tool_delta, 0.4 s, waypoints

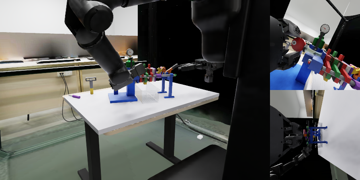R 275 153 1044, -96 17 -22, 22 -1 -97, 7. L -108 163 969, -21 1 98, 40 91 8, 64. Camera 313, 0 26 96, 100 0 0

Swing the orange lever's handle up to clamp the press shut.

R500500500500500500499 L501499511500500500497
